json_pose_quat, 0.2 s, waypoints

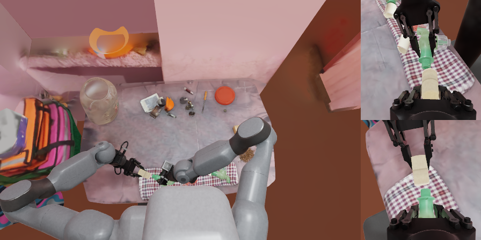R 238 89 68, 1 45 -90, 91 -38 -18, 33. L 264 175 78, -20 -53 -82, -93 37 -1, 35. Camera 76 -20 1355, 36 -1 -93, -1 -100 1
{"right": {"position": [0.238, 0.089, 0.068], "rotation": [0.191, -0.820, -0.524, -0.127], "gripper": 0.033}, "left": {"position": [0.264, 0.175, 0.078], "rotation": [0.244, 0.536, -0.790, 0.172], "gripper": 0.035}}

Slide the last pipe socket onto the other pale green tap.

{"right": {"position": [0.233, 0.090, 0.061], "rotation": [0.192, -0.816, -0.530, -0.125], "gripper": 0.000}, "left": {"position": [0.262, 0.173, 0.077], "rotation": [0.250, 0.538, -0.786, 0.177], "gripper": 0.000}}
